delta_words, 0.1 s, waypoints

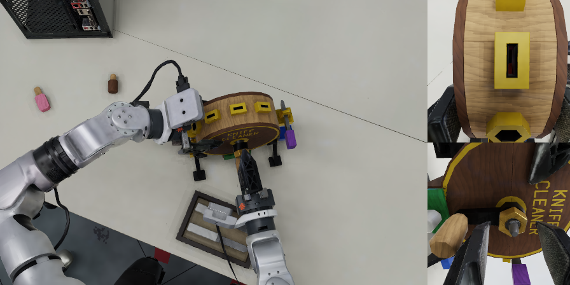R 54 811 227, -21 -1 98, 1 -100 -1, 39. L -1 787 284, 84 51 17, 19 1 -98, 62. Camera 942, 0 95 30, 100 0 0

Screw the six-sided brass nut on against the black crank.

R up 1 away 2 tipnear 1 tipleft 2 close 39 L left 2 down 1 away 2 tipaway 0 close 40
